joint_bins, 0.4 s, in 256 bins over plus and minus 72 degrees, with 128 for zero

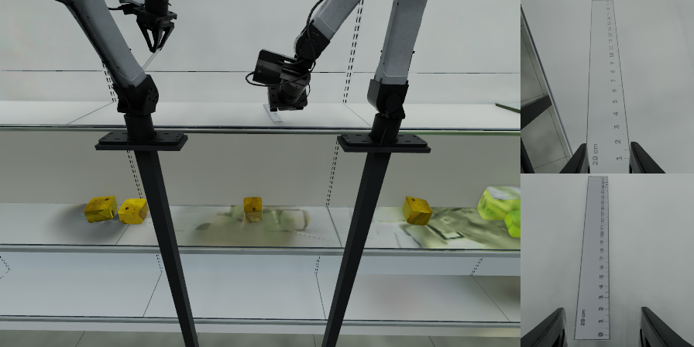R joints 88 89 37 -22 53 70, 144 -56 52, 81 13 -58, 17 -99 2, 46. L joints -20 67 73 -91 -20 -94, 184 305 211, 19 30 -94, 96 -27 11, 26. Camera -614 -1 255, 87 1 -50, 1 -100 0

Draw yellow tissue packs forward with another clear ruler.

128 130 128 131 128 128 119 128 128 128 128 128 127 40
